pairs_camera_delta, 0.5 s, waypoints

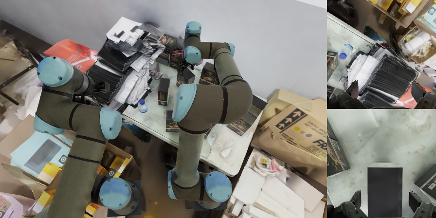R 141 -227 1150, 0 50 87, -80 51 -30, 80. L -285 -75 776, -5 6 100, -100 5 -5, 87. Camera 1041, 0 -51 -86

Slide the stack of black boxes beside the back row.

R: position x=+0 y=+16 z=+27 rotation rx=-0.2 ry=+0.0 rz=+0.0 grip=+1
